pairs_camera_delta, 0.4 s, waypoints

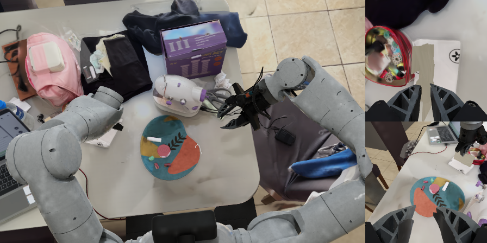R 123 -1 1023, -70 48 53, -36 -88 31, 30. L -288 10 1199, -26 19 95, 88 45 15, 9. Camera 1214, -2 -32 -95

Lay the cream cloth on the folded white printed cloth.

R: position x=+0 y=+0 z=+0 rotation rx=+0.1 ry=+0.0 rz=+0.0 grip=+1 | L: position x=+10 y=+5 z=+2 rotation rx=+6.6 ry=-13.7 rz=+5.0 grip=-9
